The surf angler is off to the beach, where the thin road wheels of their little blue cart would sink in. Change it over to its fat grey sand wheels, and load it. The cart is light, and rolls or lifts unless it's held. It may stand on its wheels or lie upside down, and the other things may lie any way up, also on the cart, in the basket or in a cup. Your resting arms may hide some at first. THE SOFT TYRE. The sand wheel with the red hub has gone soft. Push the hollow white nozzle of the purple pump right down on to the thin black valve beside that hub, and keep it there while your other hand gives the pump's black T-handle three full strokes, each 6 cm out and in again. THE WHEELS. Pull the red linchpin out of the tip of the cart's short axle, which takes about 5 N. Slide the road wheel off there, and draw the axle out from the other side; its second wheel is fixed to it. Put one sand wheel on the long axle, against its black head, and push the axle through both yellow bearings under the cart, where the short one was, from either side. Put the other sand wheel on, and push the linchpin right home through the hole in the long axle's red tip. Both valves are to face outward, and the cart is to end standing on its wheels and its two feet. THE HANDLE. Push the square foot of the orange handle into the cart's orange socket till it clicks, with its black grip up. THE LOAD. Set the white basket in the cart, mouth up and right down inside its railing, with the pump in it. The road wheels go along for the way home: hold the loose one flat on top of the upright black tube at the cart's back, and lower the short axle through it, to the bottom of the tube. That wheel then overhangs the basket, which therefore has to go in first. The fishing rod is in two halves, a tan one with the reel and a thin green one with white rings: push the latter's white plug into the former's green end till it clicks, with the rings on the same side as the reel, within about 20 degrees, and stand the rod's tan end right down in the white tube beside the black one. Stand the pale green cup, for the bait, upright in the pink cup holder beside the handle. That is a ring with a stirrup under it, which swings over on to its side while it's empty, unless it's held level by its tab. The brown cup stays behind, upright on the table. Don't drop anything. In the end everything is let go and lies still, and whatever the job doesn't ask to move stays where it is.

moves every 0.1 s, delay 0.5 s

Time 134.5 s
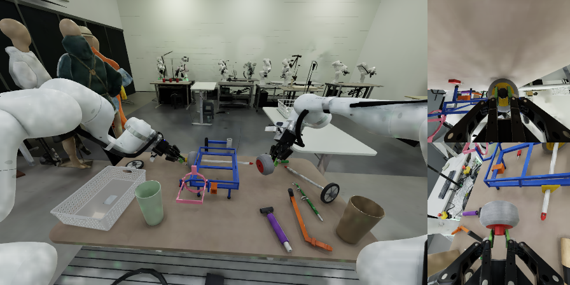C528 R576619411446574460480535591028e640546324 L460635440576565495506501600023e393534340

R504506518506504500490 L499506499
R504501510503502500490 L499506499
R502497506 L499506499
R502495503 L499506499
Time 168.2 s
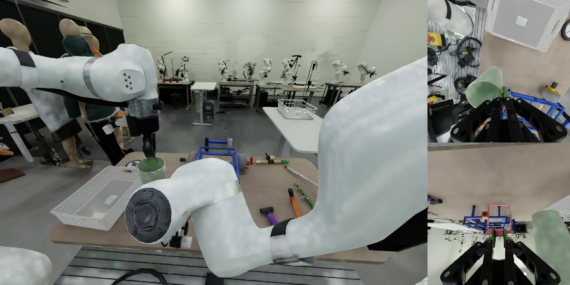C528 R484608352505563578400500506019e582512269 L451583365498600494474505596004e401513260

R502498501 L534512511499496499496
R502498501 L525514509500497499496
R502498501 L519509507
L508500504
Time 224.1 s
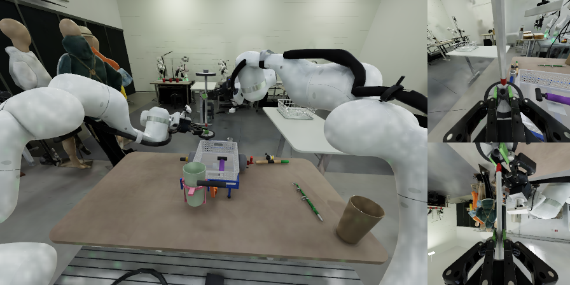C528 R489547462415535539459500409013e584534326 L494596461592530526528500404026e398535341

R501506499 L501503501
L500501502
R500498499
hold
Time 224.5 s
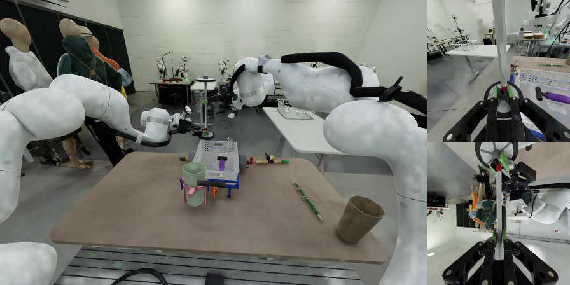C528 R489554462415535539459500409013e584535327 L494598461592530527528499404026e398535341

hold
hold
hold
hold
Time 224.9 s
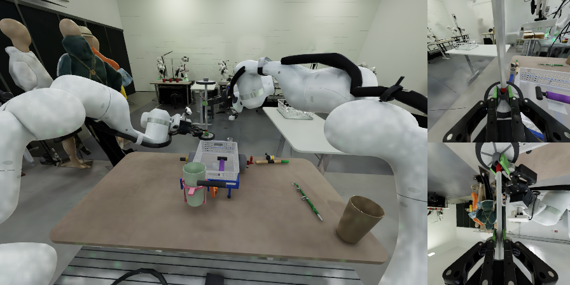C528 R489556462415535539459500409013e584534327 L494599461591530527529498404026e398535341

hold
hold
R502500500501500500490
R504501500502500500490
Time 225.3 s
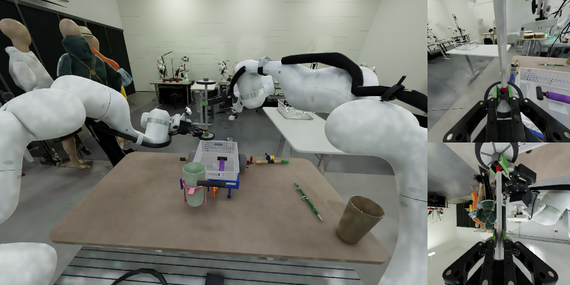C528 R489556462415535539459500409013e585534326 L494599461591530527529499404026e398536341

R503501499
hold
R499502500
R500506501
R500506501
R500506501
R499507500
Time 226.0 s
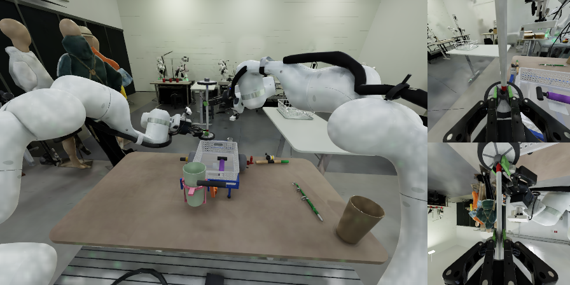C528 R490556462415534539459502409013e585534326 L494599461591530527529499404026e398536342

R500508500
R500508501
R500507501
R500506501
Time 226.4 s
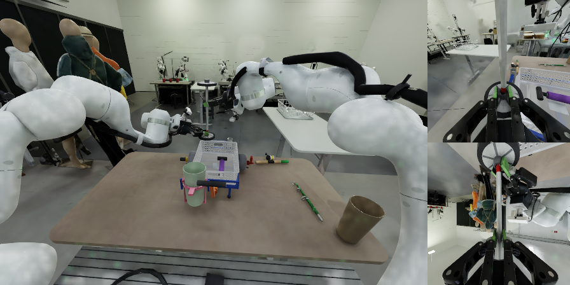C528 R490558462415534540458502409013e585534326 L494599461591530527529499404026e398536342

R500507501
R500507501
R500507501
R500507501
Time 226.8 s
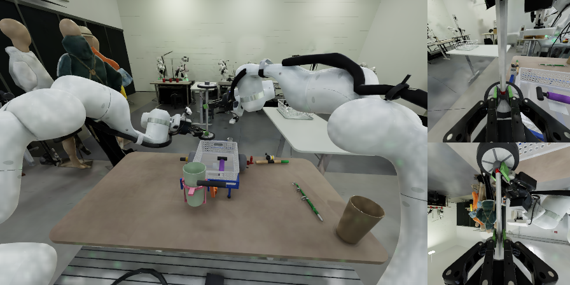C528 R490560461415534540458502409013e585534326 L494599462591530527529499404026e398536342

R500506501
R499506501
R499508501
R499511501
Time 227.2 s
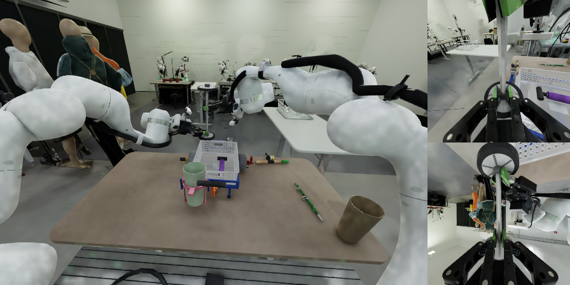C528 R490563461415534539459502409013e586534326 L494599462591530527529499404026e398536342

R500511500
R500500500500500500490
hold
hold
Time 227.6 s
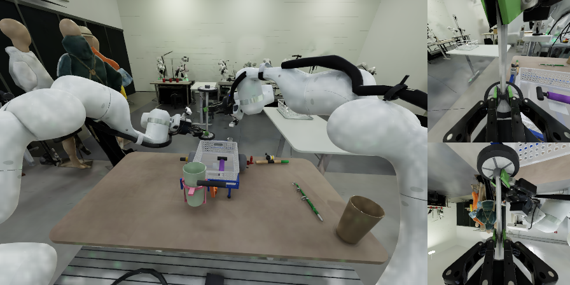C528 R490564462415534540458502409013e586534327 L494599462591530527529499404026e398536342

hold
L500501500500500501514
L500500500500500501505
L500500500500500500505
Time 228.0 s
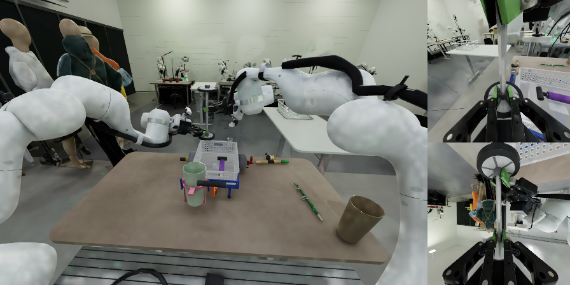C528 R490564462414533540458502409013e586534327 L494599462591530527529499404026e398536342

hold
hold
hold
hold
hold
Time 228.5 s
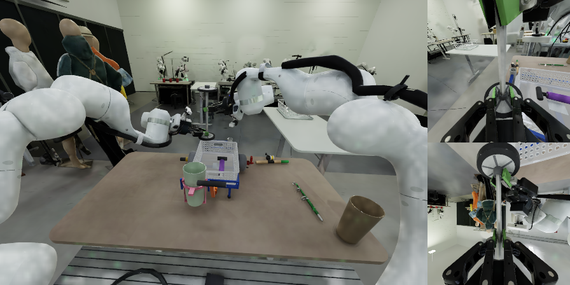C528 R490564462414533540458502409013e586534327 L494599461591530527529499404031e398536341

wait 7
R500503500
R500506500
R500507500
R500507500499500500490
R500506500
R500506500
R500503500
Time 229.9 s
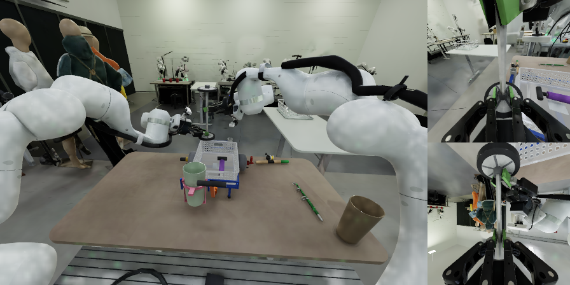C528 R490565462414533540458502409013e586534327 L494599461591530527529499404030e398536341

hold
hold
hold
L500500500500500500524
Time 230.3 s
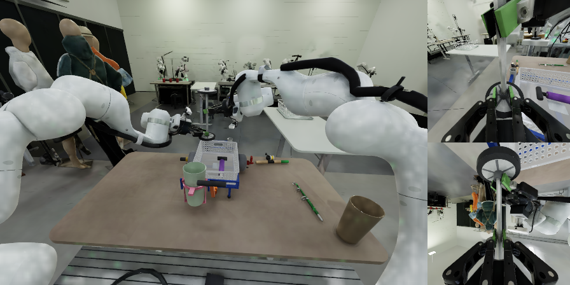C528 R490567462414534539458501409013e586535327 L494599461591530527529499404030e398536342

L500500500500500500524
L500500500500500500521
L500500500500500500512
hold
hold
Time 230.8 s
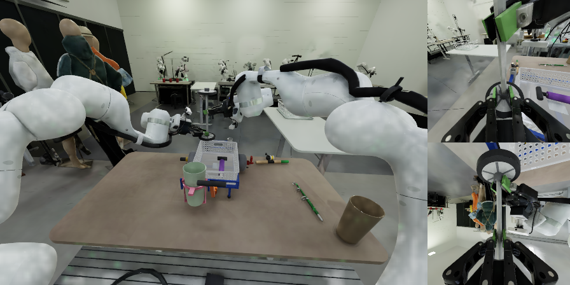C528 R490568462414534539459501409013e586535328 L494599461591530527529499404032e398536342

hold
hold
hold
hold
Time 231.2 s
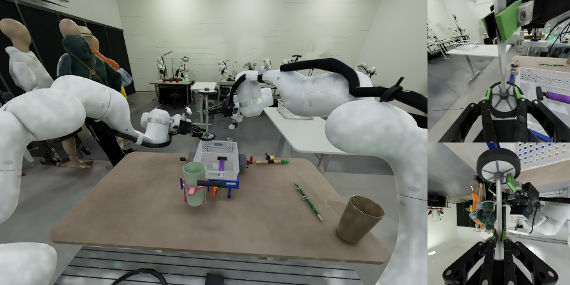C528 R490568462414534539458501409013e586535327 L494599461591530527529499404054e398536341

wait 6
L494494500
L488488499
L480480493
L477478485
R500508500 L477480482
R500517501 L480482483
R499525501 L486488487
R499527501 L491491490
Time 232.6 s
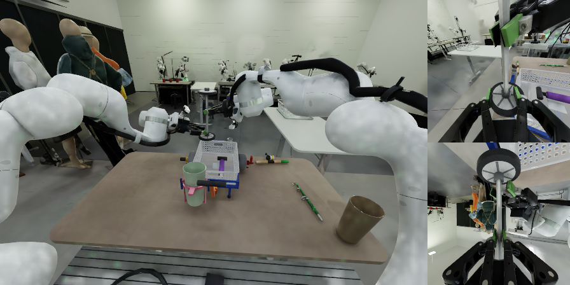C528 R490568462414534539458501409013e586535327 L491595462591529528529499404054e397534340

R499524501 L496496494
R500521501 L499499497
R500515501
R500511501
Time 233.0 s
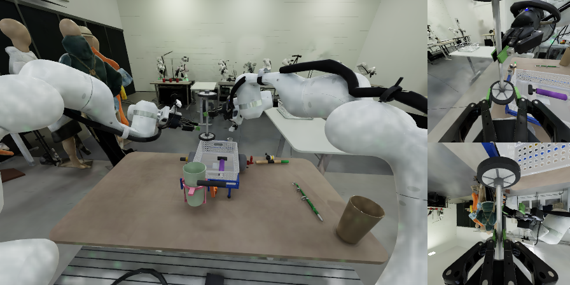C528 R490572462415534539459501409013e586536328 L482587456591530527529499404054e394527332

R499507501
R499507501
R499504501
hold
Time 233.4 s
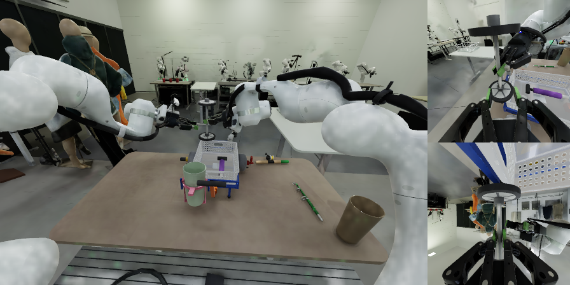C528 R490582462414534539459501409013e586538330 L481586454591530527529499404054e394525329

R499502501
R500502501
hold
hold
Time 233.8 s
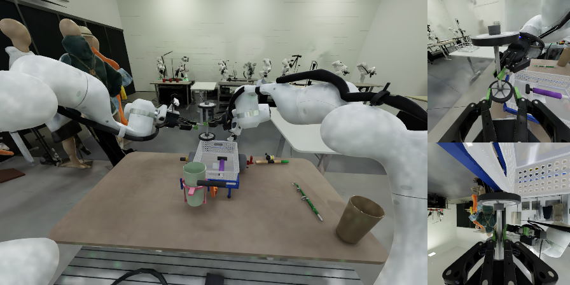C528 R490585462414534539458501409013e586539331 L481586454591530527529499404054e394525329

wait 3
R500502500499500500524
R500502500499500500524
R500502499500500500523
R500497499501500500515
R500496499500500500506
hold
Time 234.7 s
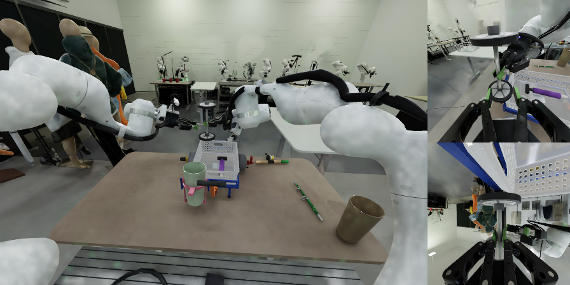C528 R490585462414533539458501409013e586539331 L481586454591530527529499404054e394525329

hold
hold
hold
hold
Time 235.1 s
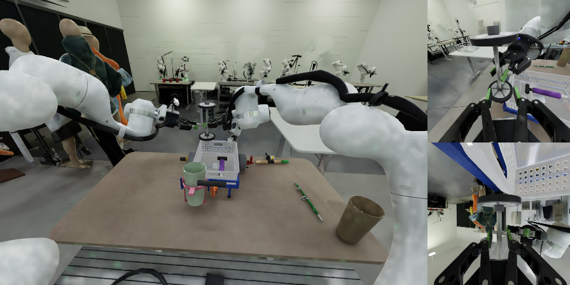C528 R490586462414533539458501409036e586539331 L481586454591530527529499404054e394525329

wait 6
R507497497
R514495494
R521492490
R522492489
R523494487502499497500
R524495486504497494500
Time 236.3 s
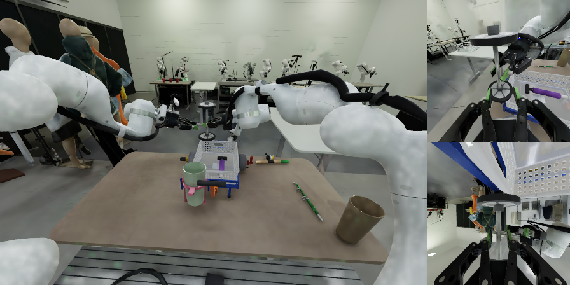C528 R490586462414534539459501409036e586538330 L481586454591530527529499404054e394525329

R534501479506494488500
R543506474508491484500
R549514468509489481500
R548517466510487479500
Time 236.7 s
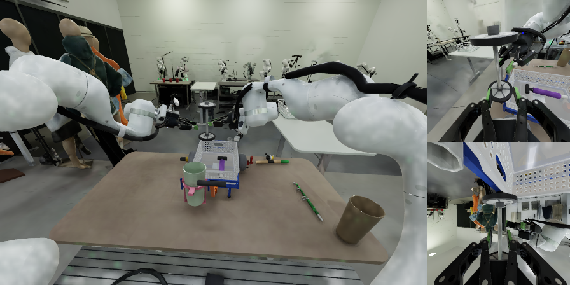C528 R498583458415535539459502409036e590533326 L481586454591530527529499404054e394525329

R547522466511485478500
R547521467511484479500
R547523468511483479500
R546524469511482478500
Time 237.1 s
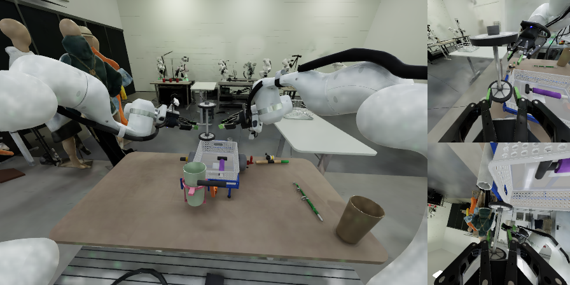C528 R514583450419547535470519406036e594525316 L481586454591530527529499404054e394525329

R544523469510480478500
R544523469509479479500
R545523470509478479500
R545524470509477478500
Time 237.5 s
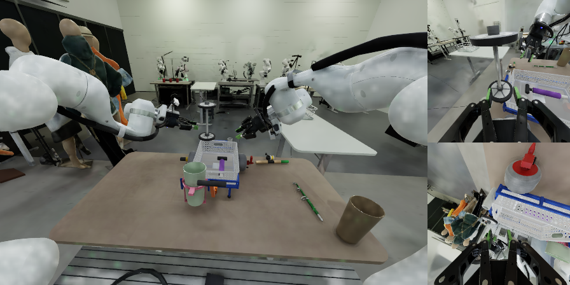C528 R535592436430566527502540408036e597518305 L481586454591530527529499404054e394525329

R543523470507475479500
R544522471505475479500
R546522471503475481500
R545522470503474481500
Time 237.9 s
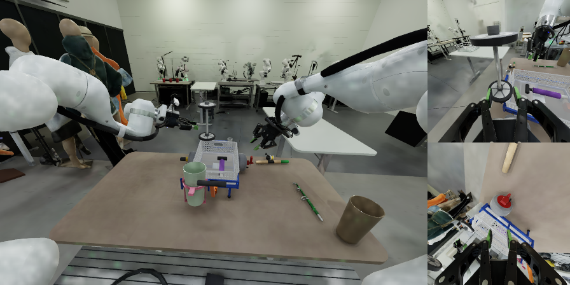C528 R555602423448583520543546422036e597514296 L481586454591530527529499404054e394525329

R546522469501475483500
R546523470499476484500
R545525472497479488500
R543526473497482490500
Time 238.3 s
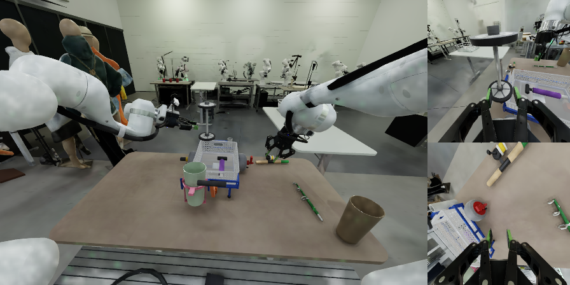C528 R574612411470594513580532450036e598512289 L481586454591530527529499404054e394525329

R536523478498487493500
R528521482499491495500
R517515489499494498500
R512511493499496499500
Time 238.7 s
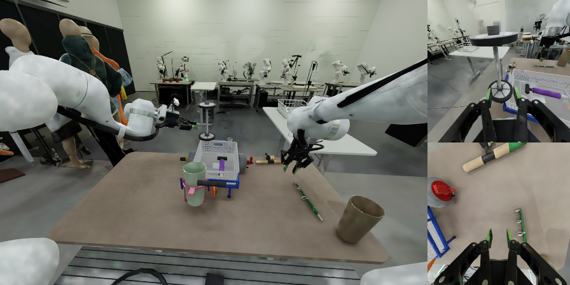C528 R594621397491599505598510484036e598511283 L481586454591530527529499404054e394525329

R505505499
R501503501
R499501502
hold
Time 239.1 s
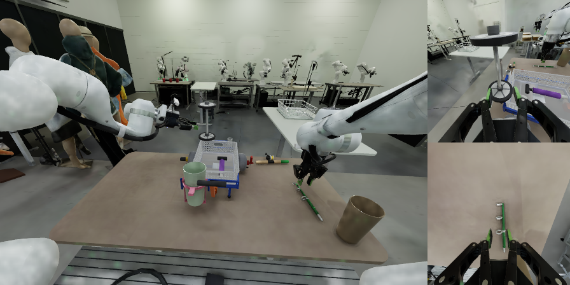C528 R609631388499600500600501501036e599511282 L481586454591530527529499404054e394525329

hold
hold
hold
hold
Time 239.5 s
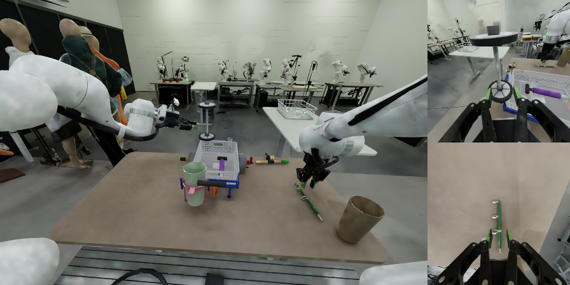C528 R611633387500600499600500503036e600511283 L481586454591530527529499404054e394525329

R500507500
R500513499
R500520499
R501520500
R500517500
R500515500
R500511500
R500510500
R500505500500500500464
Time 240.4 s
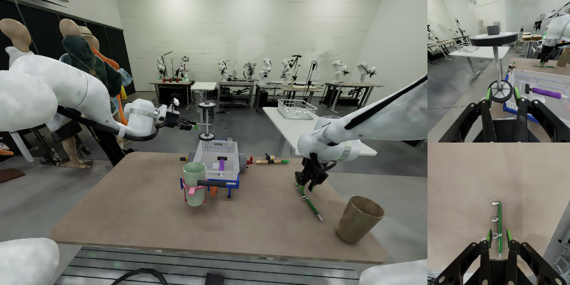C528 R611639387500600499600500504036e600512286 L481586454591530527529499404054e394525329

R500502500500500500464
R500499500500500500466
R500499500500500500475
R500499499500500500485
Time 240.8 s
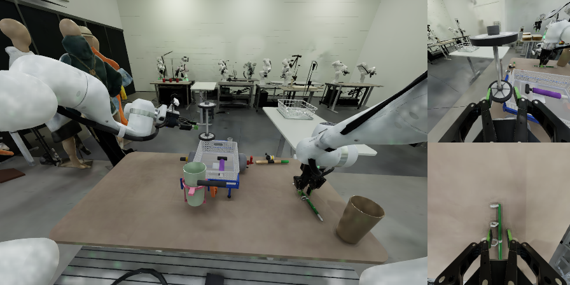C528 R611644387500600499600500504036e601512290 L481586454591530527529499404054e394525329

R500499499500500500491
R500499499500500500492
R500500499500500500492
hold
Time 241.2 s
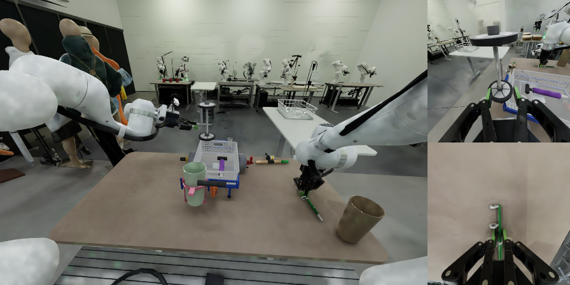C528 R611645387500600499600500504012e601513291 L481586454591530527529499404054e394525329

hold
hold
hold
hold
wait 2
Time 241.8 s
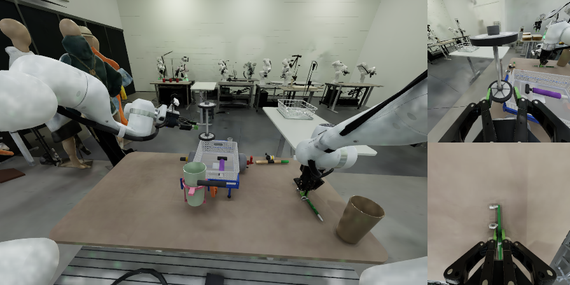C528 R611645387500600499600500504009e601513290 L481586454591530527529499404054e394525329

hold
R500492500 L503499493497501499484
R500483500 L507498486494503498484
R498474500500500501491 L514496471489507495487
R497472500499500503492 L518495461485509494500
R484467503499498508492 L520493450480512492500
R472461507500497513492 L520490444477514491500
R457457512501497517492 L520490443475515491500
R452459514501496518491 L520491445474514492500
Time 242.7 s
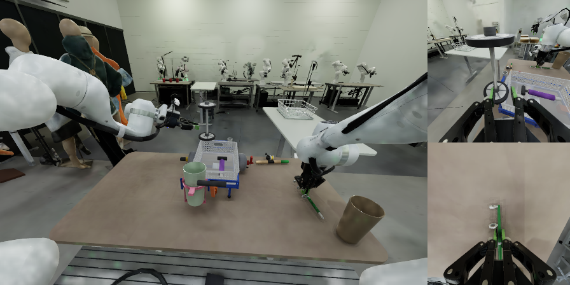C528 R611641387500600500600500504009e601512287 L483585450593529522526491404040e394524328

R448463516502495519492 L525491449476513493500
R447464517503495518491 L527492454478512494500
R446466518504494518492 L526494465483509495500
R446466519505493518492 L523495472488506496500
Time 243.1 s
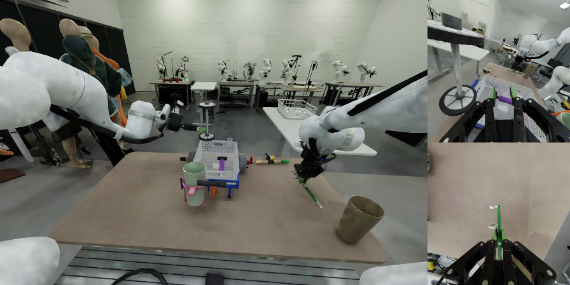C528 R602626389486599501599514507009e599511281 L493582429598519497505459409038e394523326

R446466519507493518492 L517496482492503497500
R447466518509493518491 L512497487495503498500
R446466517511493518492 L505499495
R447467517512492519492
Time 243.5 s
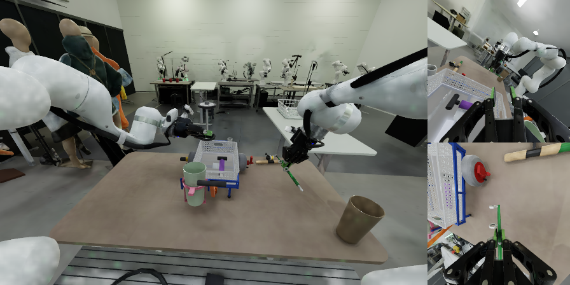C528 R580609396460592503591539515009e598511280 L504578408596505474484431430038e395523327

R448466516512493520492
R447465514512493520492
R450465512512495519491
R452465511511496518492
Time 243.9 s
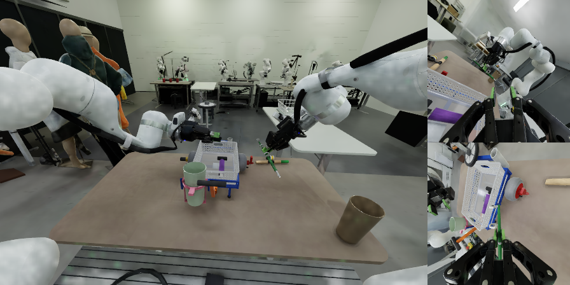C528 R557594403437577508575558530009e598511283 L511577400595498469478424439038e396524328

R460471510508497513492
R466475509506498509492
R476482507504499506492
R483489505502499504492
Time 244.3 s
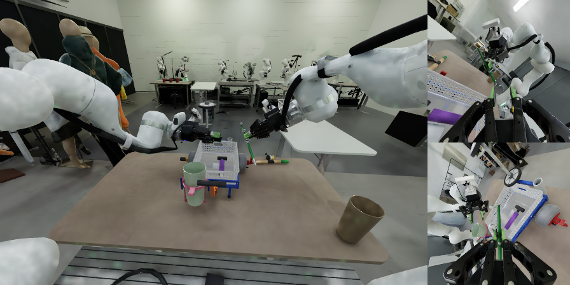C528 R535579409417554513553569549009e597512286 L511577400595498469478424439038e396524328

R493496503
R497498502
hold
hold
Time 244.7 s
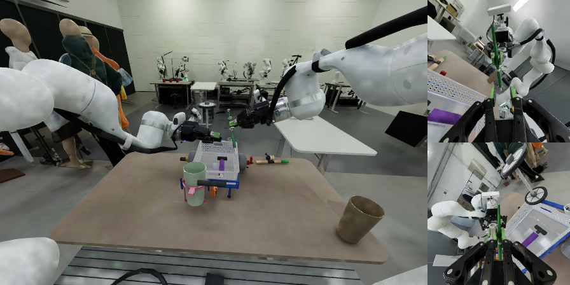C528 R519567413408537515538571559009e595512288 L511577400595498468478424439038e396524328

L507500498
L514500496
L519500495
L520500496
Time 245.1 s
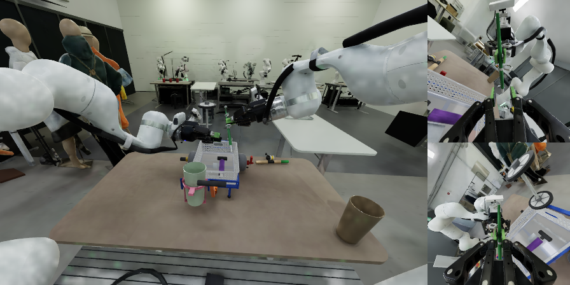C528 R516565414407535515536571561009e595512290 L511577400595498468478424439038e396524328

L517500496501500501500
L515500496
L511500497
L509501498
L505501500500499500462
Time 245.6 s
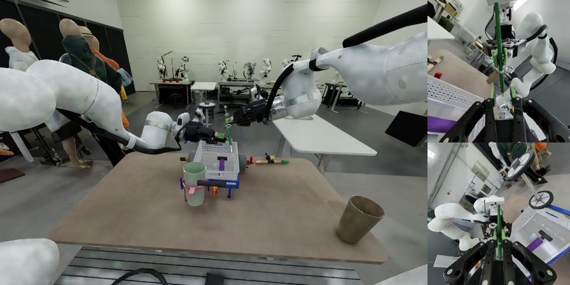C528 R516565414407535514536571560009e595512290 L516577398595498468478424439038e398524329

L503500501500499500462
L501500501500500500465
L500500500500500500474
L500500500500500500484
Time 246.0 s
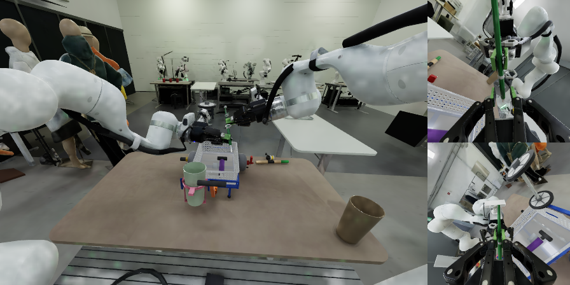C528 R516565414407535514536571560009e595512290 L521577396594499467478425438038e399525329

L500500500500500500488
L500500500500500500488
L500500500500500500488
hold
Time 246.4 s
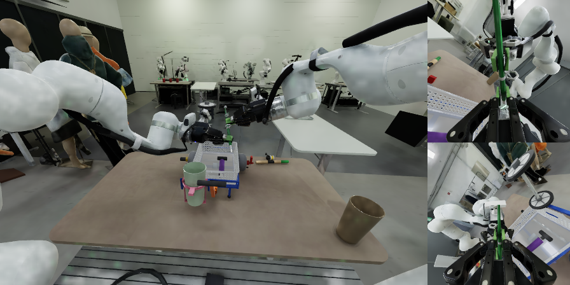C528 R516565414407535514536571560009e595513290 L522577396595499467478425438014e400525329

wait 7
R500500500500500500524
R500500500500500500524
R500500500500500500524
R501501501500501500515
R500501501500501500506
hold
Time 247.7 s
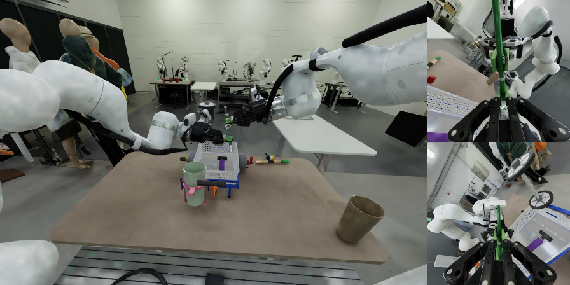C528 R516565414407535514536571560009e595513290 L522577396594499467478425438012e400525329

hold
hold
hold
hold
